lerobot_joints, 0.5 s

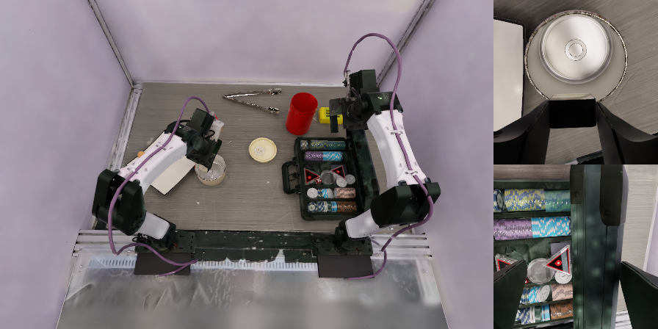R joints 7 85 91 -64 14 -1, 335 -309 250, 52 -18 -83, 1 -98 21, 87. L joints -26 82 62 -48 0 0, 262 178 124, 33 -17 -93, -43 -90 1, 40. Camera -198 39 981, 47 -1 -88, 1 -100 1
{"right_j1.pos": 6.7, "right_j2.pos": 85.5, "right_j3.pos": 90.7, "right_j4.pos": -63.9, "right_j5.pos": 14.2, "right_j6.pos": -1.3, "right_grip.pos": 100, "left_j1.pos": -25.9, "left_j2.pos": 81.6, "left_j3.pos": 61.7, "left_j4.pos": -47.9, "left_j5.pos": 0.1, "left_j6.pos": -0.3, "left_grip.pos": 46}

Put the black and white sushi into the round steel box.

{"right_j1.pos": 24.3, "right_j2.pos": 90.0, "right_j3.pos": 80.0, "right_j4.pos": -55.3, "right_j5.pos": 19.9, "right_j6.pos": 18.5, "right_grip.pos": 100, "left_j1.pos": -26.0, "left_j2.pos": 81.3, "left_j3.pos": 61.7, "left_j4.pos": -47.2, "left_j5.pos": 0.2, "left_j6.pos": -0.2, "left_grip.pos": 12}
